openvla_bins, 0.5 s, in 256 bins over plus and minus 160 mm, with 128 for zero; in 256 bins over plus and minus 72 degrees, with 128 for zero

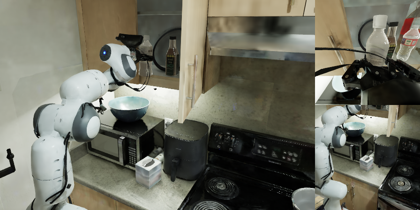R -60 -260 1297, 47 -13 87, 87 20 -44, 64. Camera 965, 0 -94 -35

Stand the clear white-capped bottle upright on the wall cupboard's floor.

128 128 128 128 128 128 69
